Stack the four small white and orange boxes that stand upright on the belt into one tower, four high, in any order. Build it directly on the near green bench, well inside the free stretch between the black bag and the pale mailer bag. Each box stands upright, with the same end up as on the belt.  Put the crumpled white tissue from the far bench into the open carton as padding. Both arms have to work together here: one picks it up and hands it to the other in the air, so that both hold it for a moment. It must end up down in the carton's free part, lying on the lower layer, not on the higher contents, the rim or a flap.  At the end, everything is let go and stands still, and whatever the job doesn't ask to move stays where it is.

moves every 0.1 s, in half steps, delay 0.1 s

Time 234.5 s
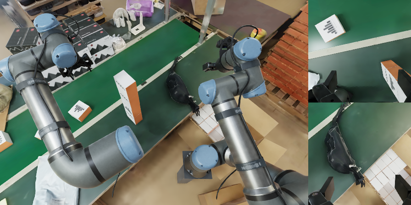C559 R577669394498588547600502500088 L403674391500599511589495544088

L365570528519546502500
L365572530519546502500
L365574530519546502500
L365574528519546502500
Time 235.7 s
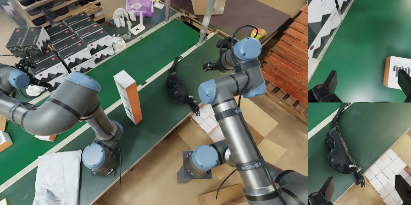C559 R577669394498588547600502500088 L329714407520590539590498457088

L363570528519546502500
L365570528519546502500
L364570526519546502500
L365570528519546502500
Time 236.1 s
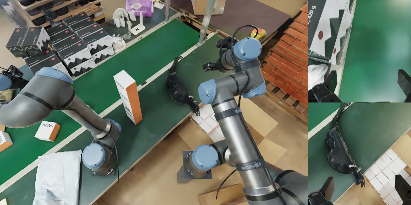C559 R577669394498588547600502500088 L304727412531585542573506432088

L364572526517546502500
L365570528515538501500
L362570527513532501500
L368568525508518500500
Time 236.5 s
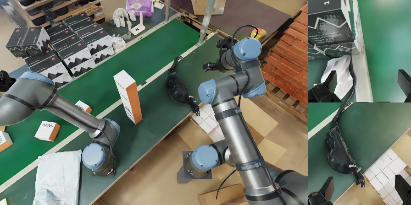C559 R577669394498588547600502500088 L279739417541582541554514417088

L374564524504512501500
L406548519
L433536513
L470518505
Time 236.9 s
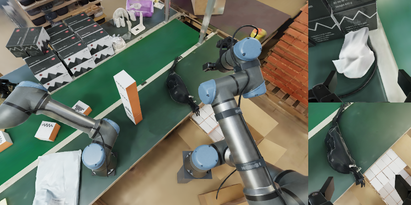C559 R577669394498588547600502500088 L260748421543581540550516415088

L486510501
hold
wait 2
L516512515497504497500
L534520531495506495500
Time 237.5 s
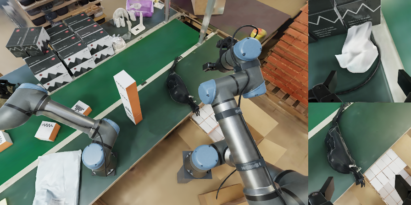C559 R577669394498588547600502500088 L259750422543581540550516415088

L565538563490516490500
L586548583485522487500
L583562578488518490500
L570568556495506497500
